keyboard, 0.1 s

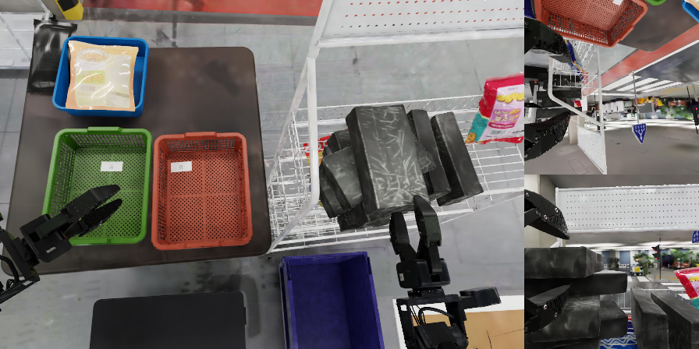R 340 621 170, -7 2 100, 0 100 -2, 76. L -212 646 176, 74 23 63, 25 -97 7, 79. Camera 867, 8 94 33, 100 -9 0

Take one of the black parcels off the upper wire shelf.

R> w3 x1
